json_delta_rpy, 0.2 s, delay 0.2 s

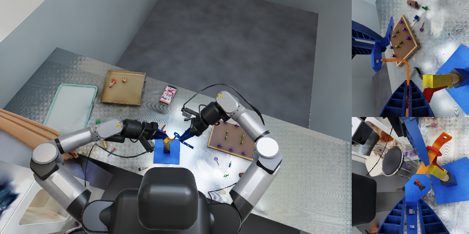R 346 -81 283, -38 69 -62, 78 -12 -61, 18. L 371 5 249, 4 -82 -57, -50 48 -72, 3. Camera 30 -36 1193, 43 -1 -90, 1 -100 2

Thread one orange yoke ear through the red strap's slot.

{"right": {"position": {"x": 0.0, "y": 0.4, "z": -0.4}, "grip": 0.00}, "left": {"grip": 0.00}}
